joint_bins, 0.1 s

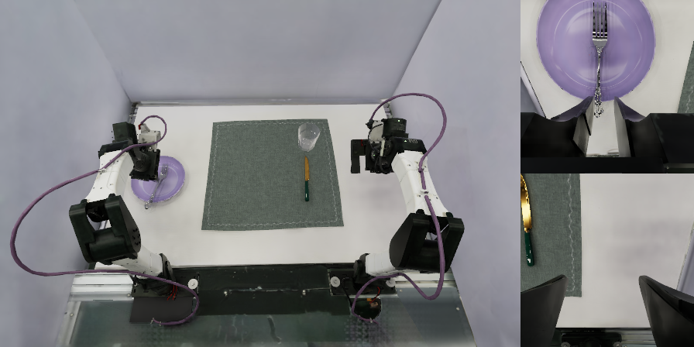R joints -8 83 71 -49 -4 -10, 329 -344 160, 49 1 -87, 2 -100 0, 91. L joints 13 90 68 -46 6 18, 325 375 113, 39 -1 -92, -9 -100 -2, 28. Camera -161 15 957, 51 -1 -86, -1 -100 0

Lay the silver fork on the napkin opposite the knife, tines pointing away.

128 128 128 128 128 128 253 130 128 128 128 128 130 79
